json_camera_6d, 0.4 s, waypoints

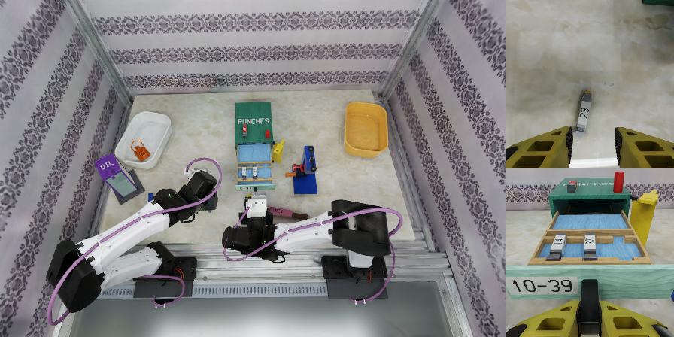R 9 88 894, -2 -76 64, 100 -3 0, 12. L -153 92 927, 12 -5 99, 99 -9 -13, 30. Camera 957, -2 -49 -87
{"right": {"position": [0.009, 0.088, 0.894], "rotation": [-0.022, -0.644, -0.765, 1.000, -0.029, -0.004], "gripper": 0.012}, "left": {"position": [-0.153, 0.092, 0.927], "rotation": [-0.095, -0.995, -0.037, 0.988, -0.089, -0.128], "gripper": 0.030}}

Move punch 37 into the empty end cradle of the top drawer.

{"right": {"position": [0.009, 0.089, 0.894], "rotation": [-0.021, -0.642, -0.767, 1.000, -0.029, -0.003], "gripper": 0.000}, "left": {"position": [-0.094, 0.011, 0.874], "rotation": [-0.357, -0.930, -0.087, 0.916, -0.331, -0.228], "gripper": 0.023}}
